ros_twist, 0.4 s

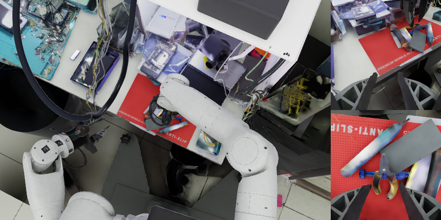R 416 109 42, 1 -1 -100, 4 100 -1, 46. L 292 329 84, 70 -44 -56, -59 -80 -11, 36. Camera 129 41 1261, 23 8 -97, 31 -95 0

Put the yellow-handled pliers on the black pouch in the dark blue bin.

right_twist: {linear: {x: -0.001, y: 0.000, z: -0.022}, angular: {x: 0.01, y: 0.01, z: 0.00}}
right_gripper: {position: 0.003}
left_twist: {linear: {x: 0.000, y: 0.000, z: 0.000}, angular: {x: 0.00, y: 0.00, z: 0.00}}
left_gripper: {position: 0.035}
